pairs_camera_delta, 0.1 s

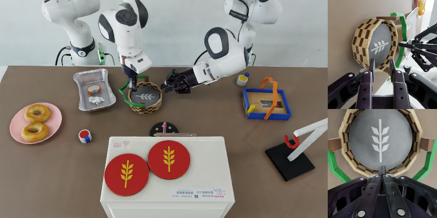R -126 -84 1071, -2 59 81, -7 80 -59, 0. L 6 -87 1056, -83 28 49, -56 -53 -64, 28. Camera 887, 3 -59 -80

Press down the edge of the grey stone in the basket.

R: position x=-3 y=-1 z=-1 rotation rx=-0.5 ry=-0.1 rz=+0.1 | L: position x=+0 y=-2 z=-3 rotation rx=+0.1 ry=-0.6 rz=-0.4 grip=-1
